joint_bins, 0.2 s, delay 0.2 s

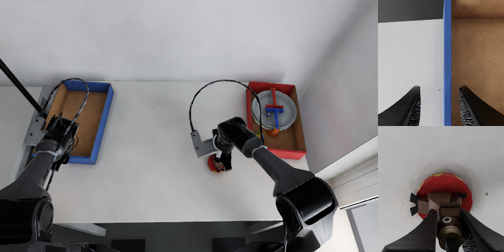R joints 26 107 -73 1 62 -78, 309 -129 65, 0 -1 -100, 97 25 0, 24. L joints 3 91 -60 26 59 -97, 295 394 99, 3 40 -92, 100 -4 1, 40. Camera -3 1 850, 48 -3 -87, 1 -100 3

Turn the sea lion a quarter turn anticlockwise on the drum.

128 128 128 128 128 128 60 128 128 128 128 128 128 109
